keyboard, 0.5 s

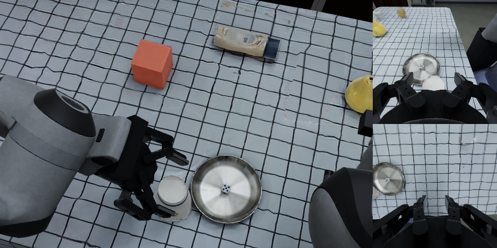R 253 672 174, 0 100 0, 96 0 -29, 40. L -17 739 225, 75 64 -19, -25 1 -97, 85. Camera 844, 0 91 42, 100 0 0

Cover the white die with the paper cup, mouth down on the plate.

R> x1 L> d12 f14 s3
